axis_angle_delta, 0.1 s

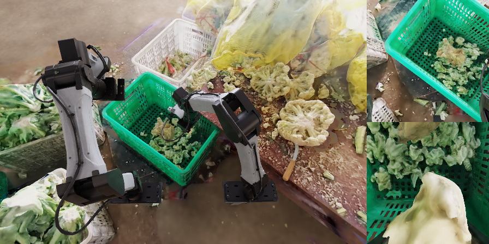R 310 16 -31, 3 10 -99, 81 -59 -3, 51. L 273 281 302, 48 2 -88, 2 -100 -1, 98. Camera -127 24 835, 47 1 -88, -1 -100 -2

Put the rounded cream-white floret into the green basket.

right position: 0.8 1.4 -7.6; rotation: 0.30 -0.74 -0.60 2.6; gripper: 4.7
left position: 0.0 0.0 0.0
